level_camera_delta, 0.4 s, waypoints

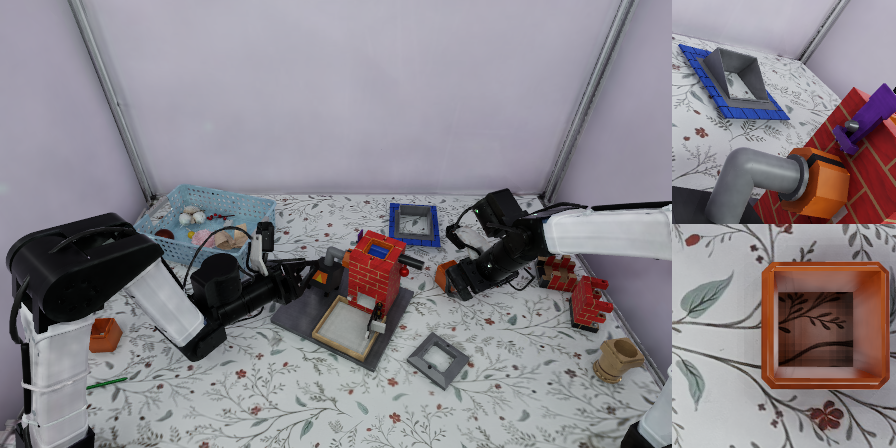R 264 611 539, -20 91 37, 89 1 45, 84. L -61 551 536, 77 6 64, 56 -53 -63, 49. Camera 678, 0 64 77, 100 1 0

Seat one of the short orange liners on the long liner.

R502482522508504503501 L500500500500500500501
